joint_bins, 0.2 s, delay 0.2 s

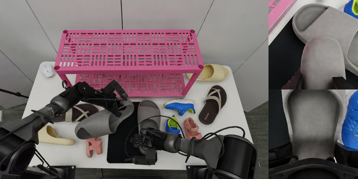R joints 62 99 -44 -12 39 -105, 147 -81 60, 13 -3 -99, -6 -100 2, 85. L joints -26 97 -59 -49 44 60, 286 43 173, 10 -62 -78, -81 -50 30, 23. Camera 2 -3 866, 46 -1 -89, 0 -100 1

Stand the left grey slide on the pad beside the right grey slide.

128 129 128 129 127 126 114 127 132 126 122 127 133 0
